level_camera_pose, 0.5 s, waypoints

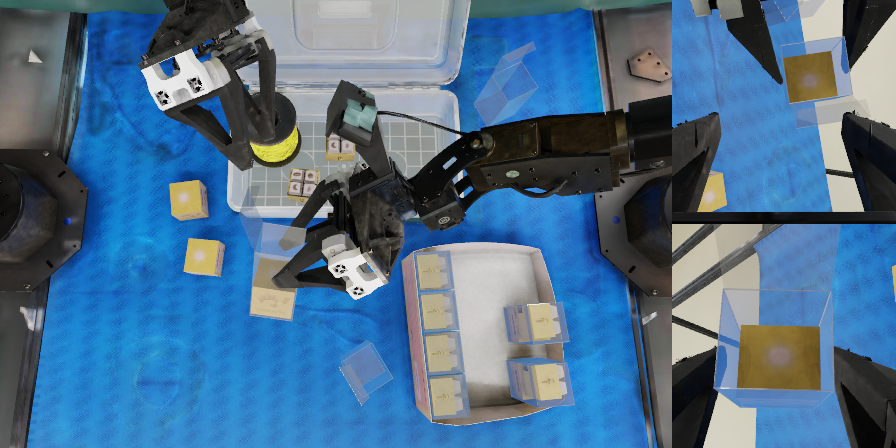R -44 465 63, -85 40 -35, 1 67 74, 51. L -76 405 167, 37 61 -71, -18 -70 -69, 58. Camera 678, 0 98 20, 100 0 0
R489616266415540465501567574051 L481601292537561429482430431058

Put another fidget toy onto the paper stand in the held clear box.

R486616249410518461473548584040 L483602313532572439469447421056
